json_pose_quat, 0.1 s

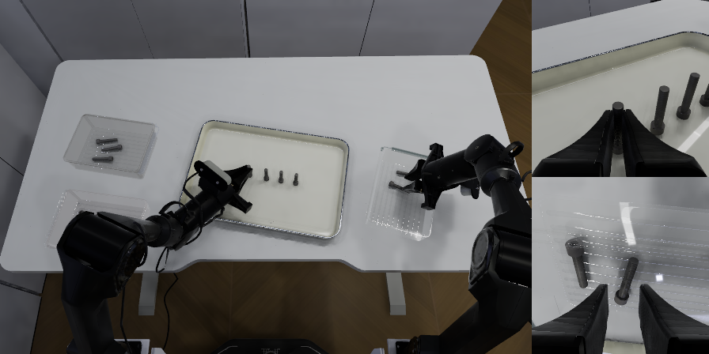R 369 -322 42, 20 33 -92, -96 25 -11, 22. L 399 54 43, 74 -61 -29, -64 -77 -2, 6. Camera -14 -14 869, 44 2 -90, 1 -100 -2
{"right": {"position": [0.369, -0.322, 0.042], "rotation": [0.183, -0.609, 0.769, 0.070], "gripper": 0.022}, "left": {"position": [0.399, 0.054, 0.043], "rotation": [0.195, 0.752, -0.281, 0.564], "gripper": 0.006}}

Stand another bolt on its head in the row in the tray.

{"right": {"position": [0.367, -0.319, 0.042], "rotation": [0.183, -0.598, 0.775, 0.091], "gripper": 0.023}, "left": {"position": [0.397, 0.050, 0.047], "rotation": [0.206, 0.746, -0.277, 0.570], "gripper": 0.000}}
